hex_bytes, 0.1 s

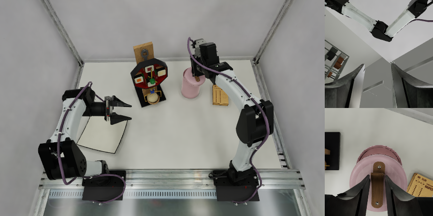R 140 750 642, -25 60 76, 95 0 32, 22. L -155 660 357, 98 17 6, 7 -68 73, 44. Camera 970, -3 87 49, 100 3 0

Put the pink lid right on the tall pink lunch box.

807800826800800800FFF8008008008008008007CA
